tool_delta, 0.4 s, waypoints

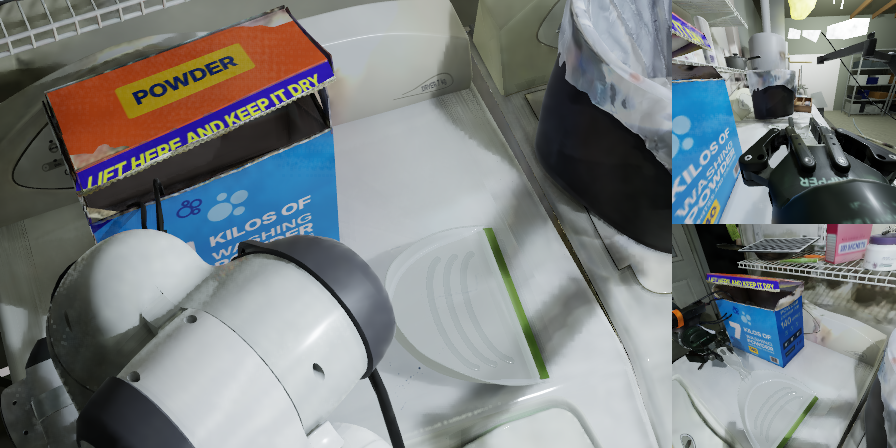R -10 1073 669, 91 0 42, 42 3 -91, 34. Camera 1234, -1 81 58, 100 1 0

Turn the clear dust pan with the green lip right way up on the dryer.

R464498480497495497466
